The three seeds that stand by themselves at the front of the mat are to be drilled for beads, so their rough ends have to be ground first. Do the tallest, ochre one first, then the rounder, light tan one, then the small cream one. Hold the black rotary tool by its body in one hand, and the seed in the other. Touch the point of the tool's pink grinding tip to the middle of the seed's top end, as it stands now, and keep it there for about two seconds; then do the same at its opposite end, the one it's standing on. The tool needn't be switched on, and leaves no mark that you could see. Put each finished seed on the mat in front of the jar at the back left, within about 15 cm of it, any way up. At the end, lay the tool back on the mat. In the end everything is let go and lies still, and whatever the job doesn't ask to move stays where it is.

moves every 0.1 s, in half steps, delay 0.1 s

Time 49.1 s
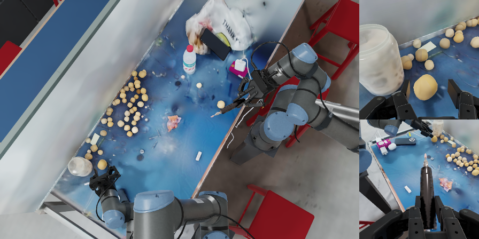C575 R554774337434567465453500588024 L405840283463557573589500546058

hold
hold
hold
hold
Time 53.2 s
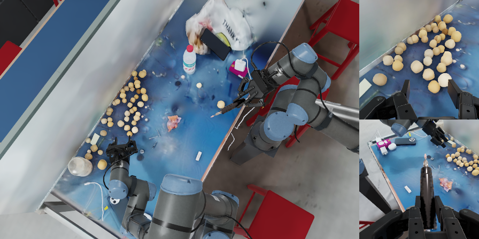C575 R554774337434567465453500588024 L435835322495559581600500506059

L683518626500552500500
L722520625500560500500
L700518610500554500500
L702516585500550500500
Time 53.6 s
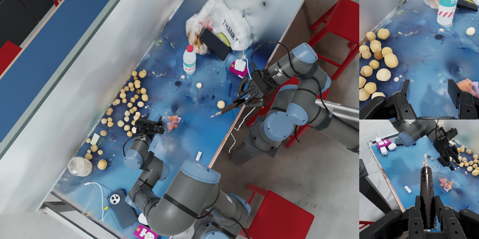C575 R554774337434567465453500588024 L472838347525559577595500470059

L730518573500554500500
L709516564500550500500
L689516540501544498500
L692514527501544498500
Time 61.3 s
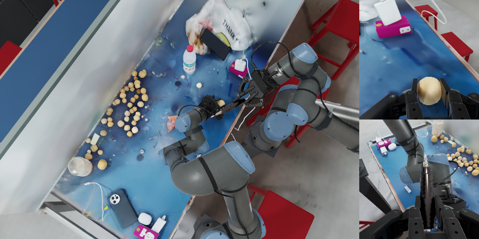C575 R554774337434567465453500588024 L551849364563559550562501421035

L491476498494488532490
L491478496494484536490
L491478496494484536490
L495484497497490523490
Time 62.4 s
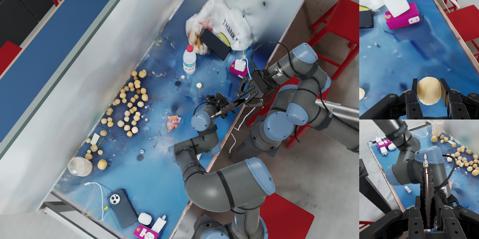C575 R554774337434567465453500588024 L549843363539576553568515428035

L397502484507490529490
L346500470509484543490
L305494451509480555490
L276484427505476565490
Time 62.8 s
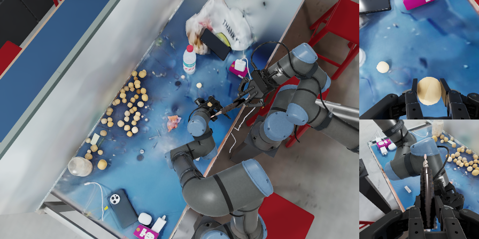C575 R554774337434567465453500588024 L529844359520579558568531434035

L258472401501472572490
L255460373494468576490
L267448347489466575490
L289440327484464570490
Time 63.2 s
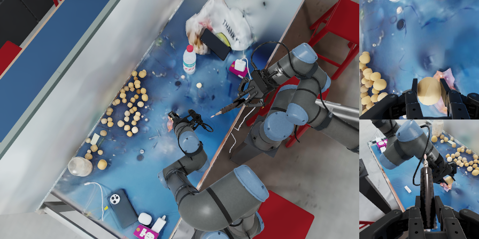C575 R554774337434567465453500588024 L492840344480579558560557444035

L320434318480462561490
L356436323478464553490
L393442341479468542490
L428454373483476531490
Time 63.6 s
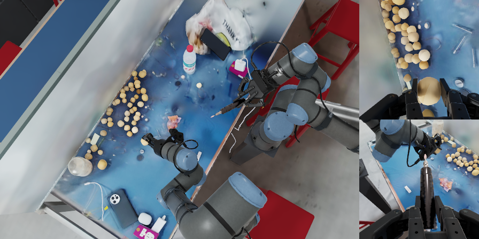C575 R554774337434567465453500588024 L455827309435566537545573448035

L457468418488484519490
L483486463494492508490
L498496490
hold
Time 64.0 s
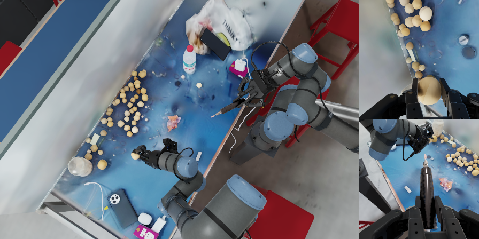C575 R554774337434567465453500588024 L447822295425561526542574448035

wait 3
R496502501
R483502504
R464504511502498500490
R442506514502496500490
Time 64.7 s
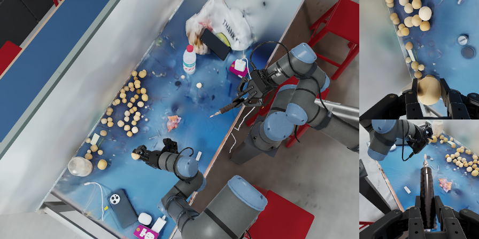C575 R552774338434567465453500588024 L448822295425561526542574448035

R424510517502494500490
R407516516500494500490
R394524514500492500490
R383534508500492498490
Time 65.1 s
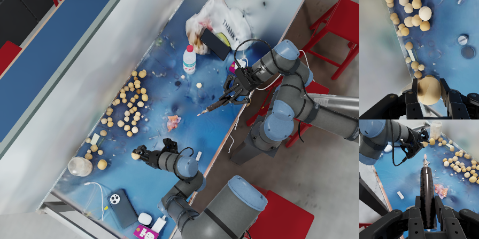C575 R538775341435567463450499587024 L448822295425561526542574448035

R374544498500492498490
R370554491500492500490
R371562478500492502490
R375572469500492500490
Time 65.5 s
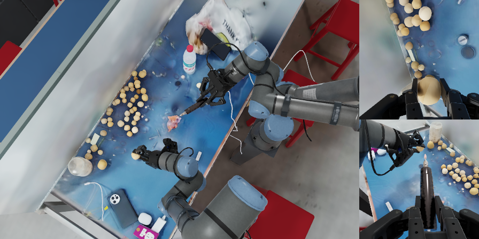C575 R518782341437567460446500584024 L448822295425561526542574448035

R382580457500492500490
R392584452498492500490
R404586445498492500490
R418588442498494500490
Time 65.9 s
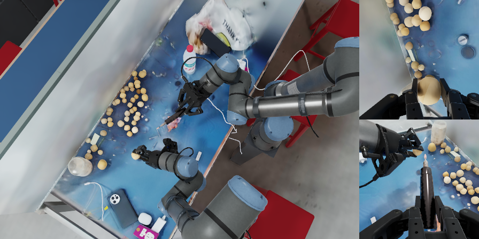C575 R494798333439566457441499581024 L448822295425561526542574448035

R432584440500494500490
R447580443498494500490
R459568450
R469556458499496502490
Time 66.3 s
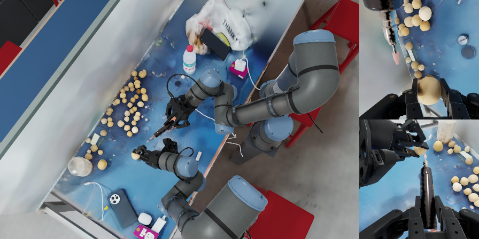C575 R482812322441566454438500579024 L448822295425561526542574448035

R480542468
R489528480
R496512491
R500504498
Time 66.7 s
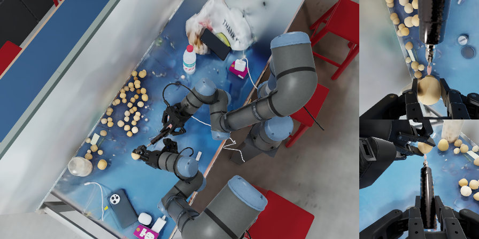C575 R478819317441565453437500578024 L448822295425561526542574448035

hold
hold
hold
hold
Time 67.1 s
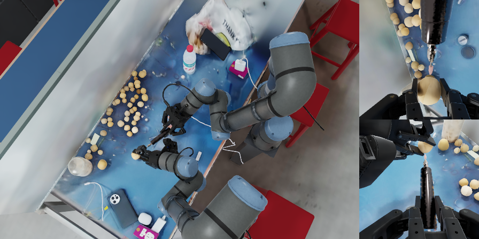C575 R478820317441565453437500578024 L448822295425561526542574448035

hold
hold
hold
hold
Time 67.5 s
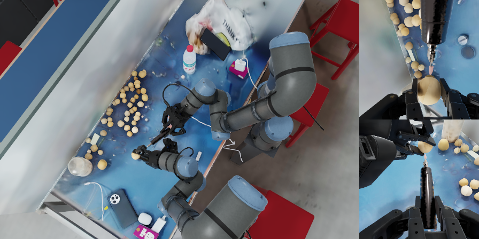C575 R478820317441565453437500578024 L448822295425561526542574448035

hold
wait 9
R497500497
R493500496
R492500494
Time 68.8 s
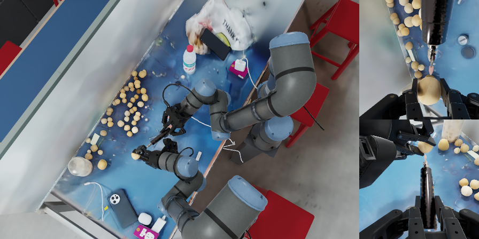C575 R478820317441565453437500578024 L448822295425561526542574448035

R490498494
R492500494
R493500496
R495502495
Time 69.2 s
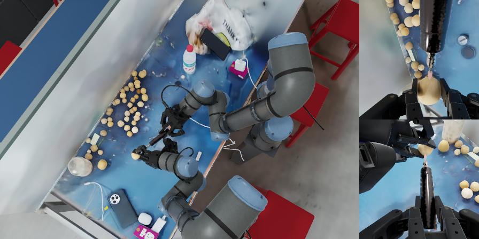C575 R477820316441565453437500578024 L448822295425561526542574448035

R493498496
R493500496
R493500498
R495502497
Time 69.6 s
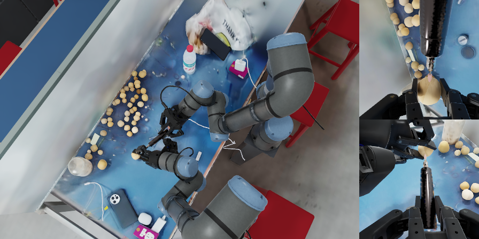C575 R476820315441565453437500578024 L448822295425561526542574448035

R495500497
R495500497
R495500497
R493500498
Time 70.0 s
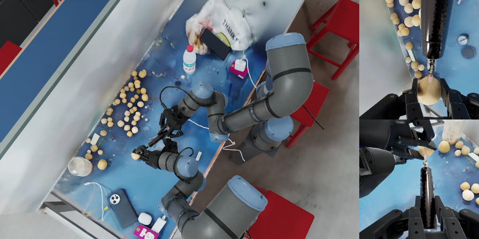C575 R475820314441565453437500578024 L448822295425561526542574448035

R495502497
R493502498
R493502498
R493500498
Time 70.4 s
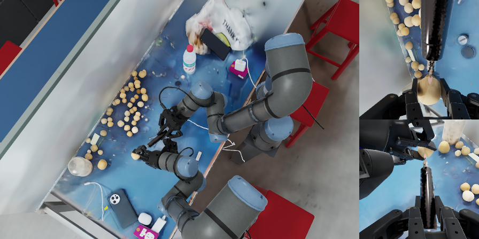C575 R474820314441565453437500578024 L448822295425561526542574448035

R495498497
R498498499
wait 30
R500498500
R502498501
R505498503
R505498505
R506498507 L500500500503506497490
R506498507 L498500500507510494490
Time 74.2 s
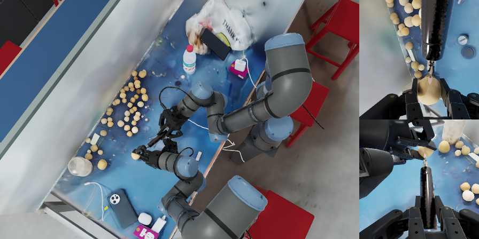C575 R475820314441565453437500578024 L448822295425561526542574448035

R508500506 L496500499511520487490
R508500506 L496500499514526482490
R508500506 L497500495517532477490
R508498506 L497500497517530477490
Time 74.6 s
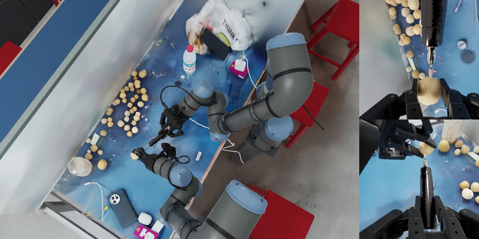C575 R476820315441565453437500578024 L447822295435565540542574448034

R505500503 L497498497511520485490
R505500503 L498500499509518487490
R503500503 L500500498511518487490
R505500505 L497500497513520485490
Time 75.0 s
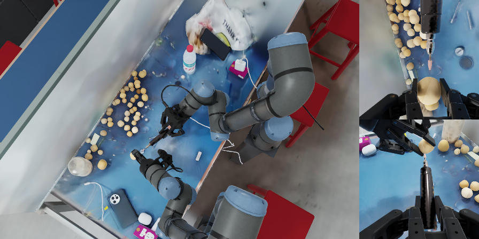C575 R477820316441565453437500578024 L447822295449567554542574447034

R503500505 L498498499511520487490
R505500503 L497500497511520487490
R505500503 L495498497511522487490
R505500503 L497498497513520485490
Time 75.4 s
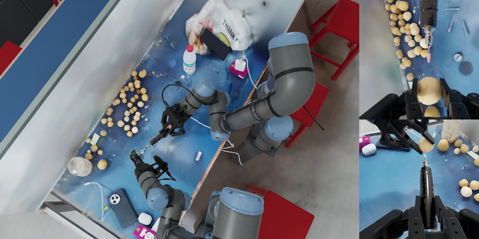C575 R477820317441565453437500578024 L447822295463567565542574448034

R505500505 L496498499511522485490
R505500505 L497498497513520485490
R505500505 L495498497511522487490
R505500503 L497498497513520486490
